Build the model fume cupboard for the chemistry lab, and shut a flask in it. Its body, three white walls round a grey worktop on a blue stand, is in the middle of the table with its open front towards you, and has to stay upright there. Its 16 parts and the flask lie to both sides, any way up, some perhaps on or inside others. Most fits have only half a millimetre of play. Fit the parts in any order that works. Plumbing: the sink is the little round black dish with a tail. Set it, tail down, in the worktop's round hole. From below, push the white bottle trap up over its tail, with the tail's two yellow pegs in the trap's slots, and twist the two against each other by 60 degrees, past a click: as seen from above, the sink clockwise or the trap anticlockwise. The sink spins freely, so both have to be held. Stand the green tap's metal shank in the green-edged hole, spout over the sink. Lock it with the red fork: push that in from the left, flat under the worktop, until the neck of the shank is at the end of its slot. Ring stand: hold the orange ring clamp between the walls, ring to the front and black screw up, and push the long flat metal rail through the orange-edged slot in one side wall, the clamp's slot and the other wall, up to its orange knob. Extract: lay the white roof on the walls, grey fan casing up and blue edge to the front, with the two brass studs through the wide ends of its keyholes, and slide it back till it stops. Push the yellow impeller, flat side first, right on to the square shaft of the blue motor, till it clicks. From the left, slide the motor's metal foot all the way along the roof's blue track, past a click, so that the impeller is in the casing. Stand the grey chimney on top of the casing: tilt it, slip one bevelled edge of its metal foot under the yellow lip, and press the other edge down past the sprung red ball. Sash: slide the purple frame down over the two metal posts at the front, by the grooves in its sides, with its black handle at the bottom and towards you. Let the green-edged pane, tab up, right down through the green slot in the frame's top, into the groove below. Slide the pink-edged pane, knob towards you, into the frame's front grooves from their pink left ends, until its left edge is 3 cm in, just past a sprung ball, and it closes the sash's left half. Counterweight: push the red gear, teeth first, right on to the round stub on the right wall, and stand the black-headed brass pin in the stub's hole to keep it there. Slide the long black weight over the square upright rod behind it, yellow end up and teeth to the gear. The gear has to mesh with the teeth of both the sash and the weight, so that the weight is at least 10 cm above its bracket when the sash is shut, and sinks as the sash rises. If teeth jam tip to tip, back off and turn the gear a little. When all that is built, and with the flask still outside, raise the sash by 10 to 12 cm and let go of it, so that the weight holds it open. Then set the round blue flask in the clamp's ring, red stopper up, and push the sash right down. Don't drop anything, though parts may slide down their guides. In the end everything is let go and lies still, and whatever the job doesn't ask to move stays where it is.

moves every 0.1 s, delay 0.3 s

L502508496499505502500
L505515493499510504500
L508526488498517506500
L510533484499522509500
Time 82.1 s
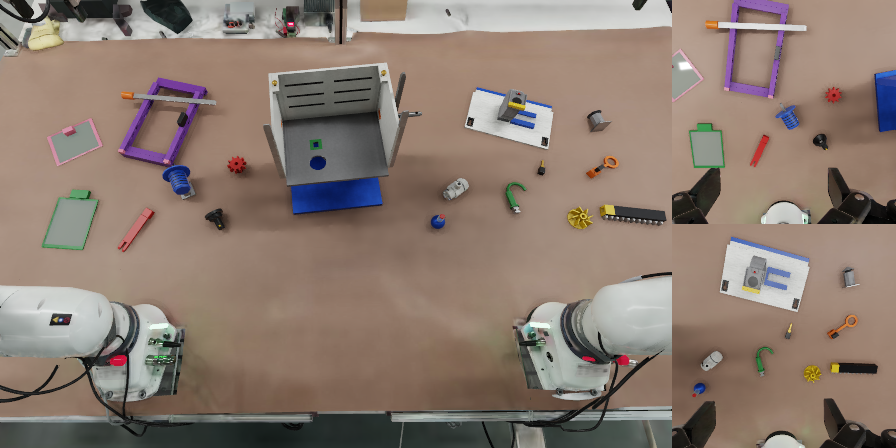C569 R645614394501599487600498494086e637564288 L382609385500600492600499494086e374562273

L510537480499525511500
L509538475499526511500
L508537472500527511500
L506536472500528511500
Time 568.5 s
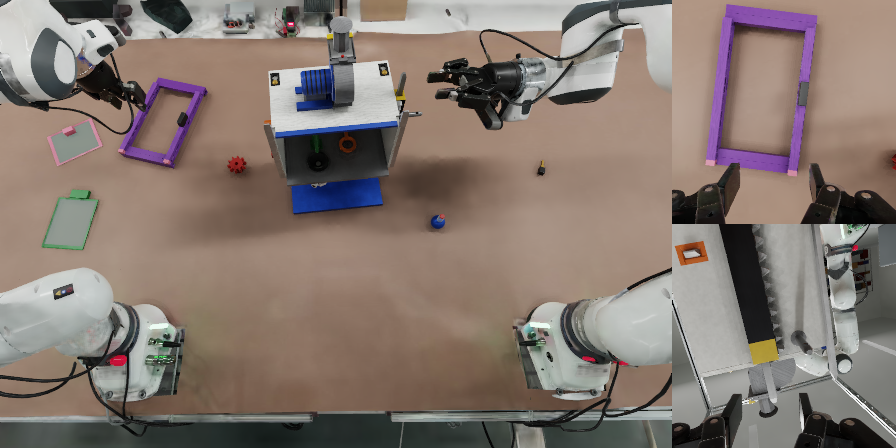C569 R549643382402488483519481404049e629573306 L367685403504599515599498488059e372565287

R495498498488501493500 L476523522504505501500
R495498497488501493500 L475525523504506501494
R494498497487501492500 L474525525504506501494
R494498498485501492500 L471527528505507501494
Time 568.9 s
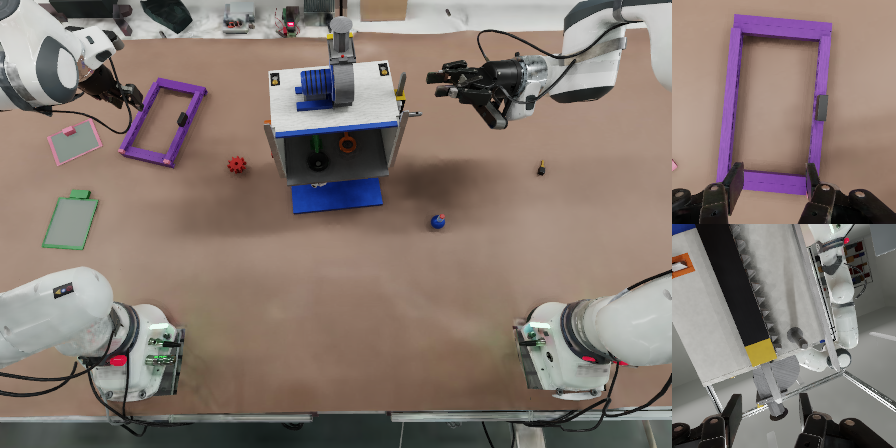C569 R549643383402490484519469407049e629572305 L362691409505598519599498485053e367567294

R494498498488501493500 L475522523504506501500
R494497498487501492500 L474524524504506501494
R494498498486501492500 L474524525504506501495
R494497498485501492500 L474524525504506502500
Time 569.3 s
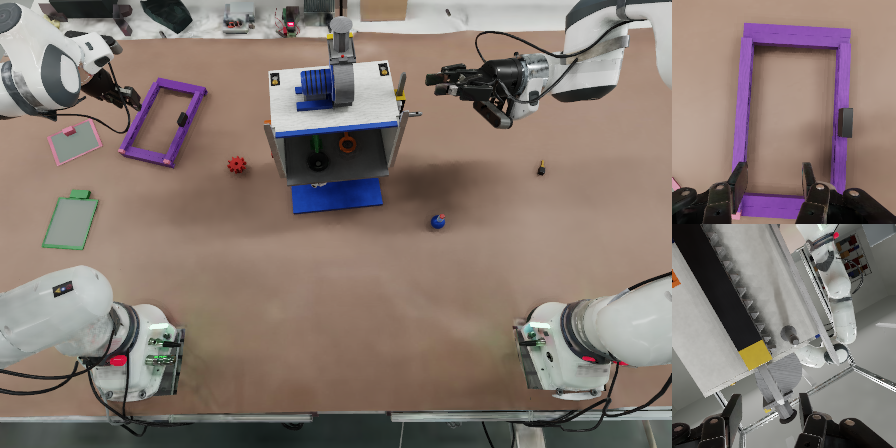C569 R548642382401493484517456412049e629571303 L356699415506597522598498482047e362571302

R495497498488501493500 L479518520503505502500
R495497498487501493495 L481516518503504502500
R495498498485501492495 L484513516503504501500
R495498498484501492500 L484511514503504501500
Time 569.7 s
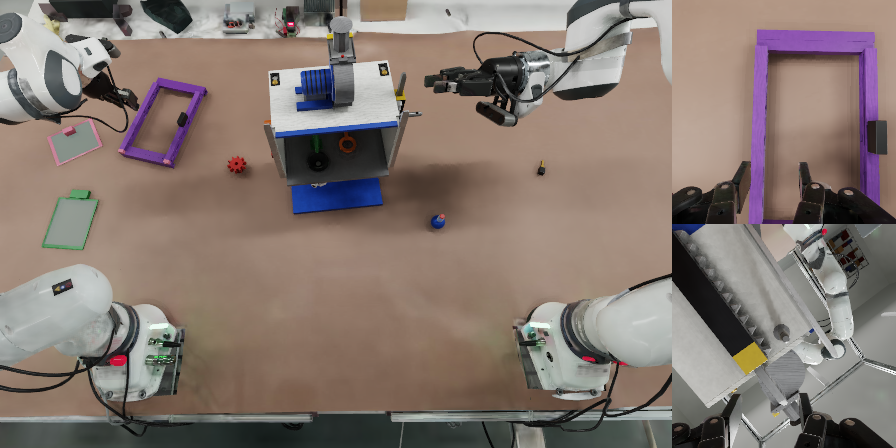C569 R547642382401496484515442420049e630570300 L349707422507597525598498478041e356577310

R494497497481501491500 L487507509503504502500
R493496497479501490500 L491503506502504502500
R493495497476501489500 L495500503502503502500
R492494497475501488500 L496497502502503502500
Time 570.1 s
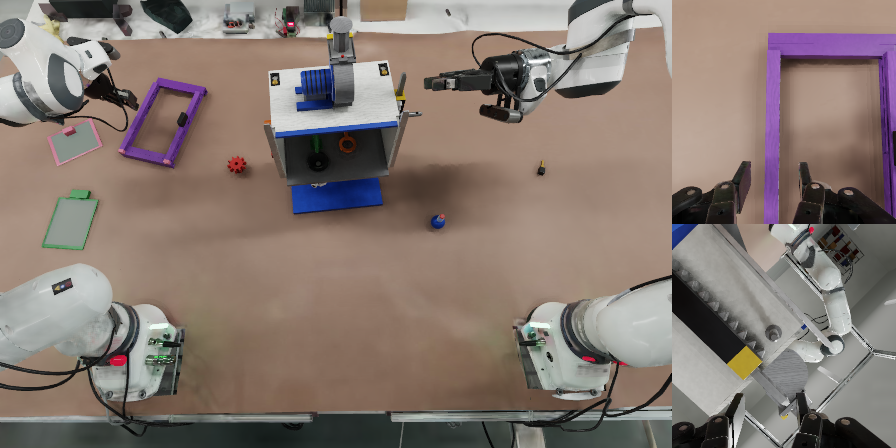C569 R547641381401499484512431428044e630569299 L346711426508596526597498477041e353581314

R492494497475501488500 L497496501502503502500
R492494498475500488500 L497497500501503502500
R492494499475500488500 L497498499
R492494500474501488500 L498498499
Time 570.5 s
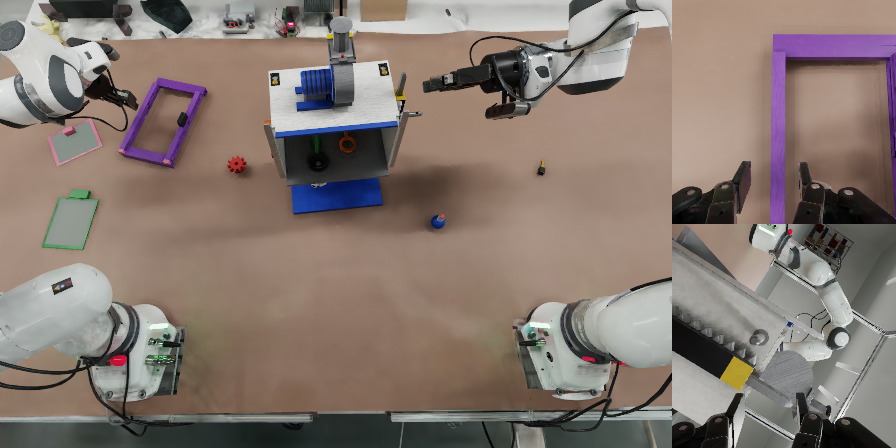C569 R545640380402505483505413450044e630568296 L345712427508596527597499476041e352582315

R492494502475501488500 L498498499
R492494502476501489500 L499498499
R492495503480501490500 L500498499
R493496503483501491500 L500498499
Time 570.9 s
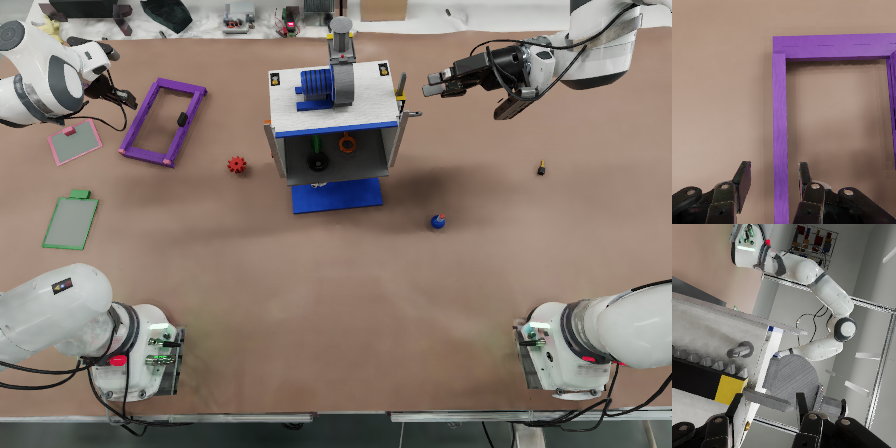C569 R544639378402509480496403475044e630567294 L344712427507596528597500474041e352582315

R494497504489501494500 L501498499
R494497504494501496500 L501498499
R495498505498501497500 L500499499
R495498505 L500499498
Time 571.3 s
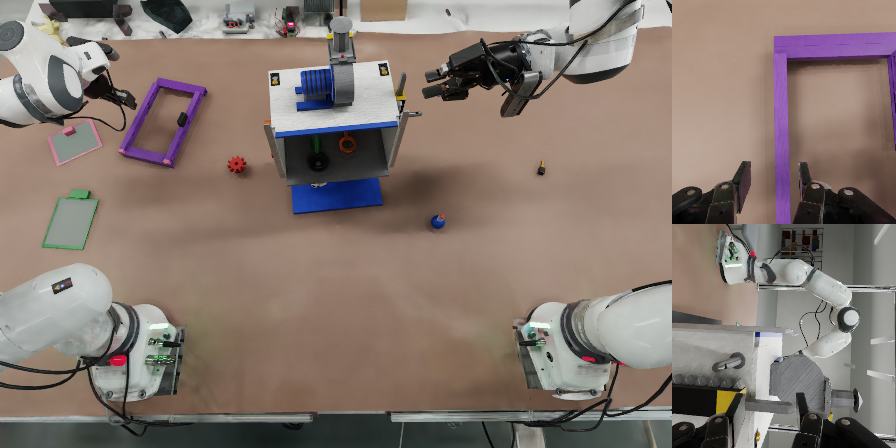C569 R544638378403512477489401494044e630567293 L344712427507596528597500474041e352582315

R495498505 L500499498
R495498505 L500499498
R496498504 L500499498
R497498502 L500499498
